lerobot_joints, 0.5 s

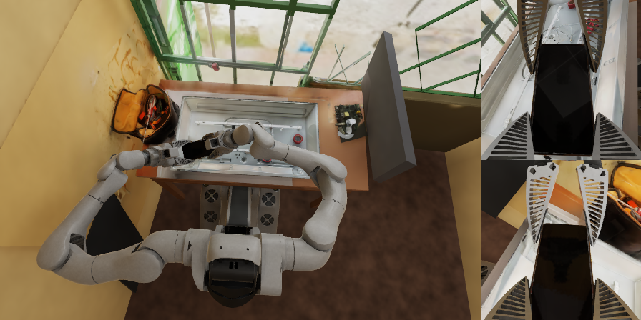R joints -26 -31 -68 -122 4 -54 57, 436 165 169, 11 58 -80, 89 30 34, 85. L joints 149 74 -52 -125 -27 13 -45, 418 250 153, 43 -54 -72, -90 -26 -35, 86. Camera 17 -11 1236, 33 2 -95, 6 -100 0
{"right_j1.pos": -26.3, "right_j2.pos": -30.9, "right_j3.pos": -67.7, "right_j4.pos": -121.5, "right_j5.pos": 4.4, "right_j6.pos": -53.5, "right_j7.pos": 56.7, "right_grip.pos": 71, "left_j1.pos": 149.3, "left_j2.pos": 73.7, "left_j3.pos": -51.7, "left_j4.pos": -125.5, "left_j5.pos": -26.7, "left_j6.pos": 13.2, "left_j7.pos": -44.7, "left_grip.pos": 72}

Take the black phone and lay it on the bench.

{"right_j1.pos": -26.1, "right_j2.pos": -30.7, "right_j3.pos": -67.8, "right_j4.pos": -121.3, "right_j5.pos": 4.3, "right_j6.pos": -53.6, "right_j7.pos": 56.8, "right_grip.pos": 65, "left_j1.pos": 149.3, "left_j2.pos": 73.7, "left_j3.pos": -51.7, "left_j4.pos": -125.5, "left_j5.pos": -26.7, "left_j6.pos": 13.2, "left_j7.pos": -44.7, "left_grip.pos": 100}
